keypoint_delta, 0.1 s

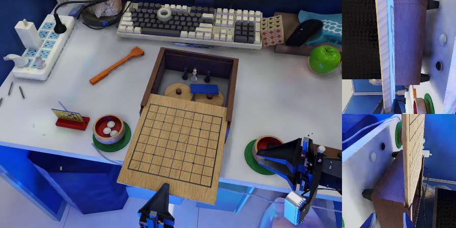R 181 507 253, -87 31 39, -28 -95 13, 25. L -10 512 190, 25 3 97, 0 100 -3, 6. Camera 605, 0 82 58, 100 0 0

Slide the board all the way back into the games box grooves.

R500500500501504499499496501 L500499509491492503491505502
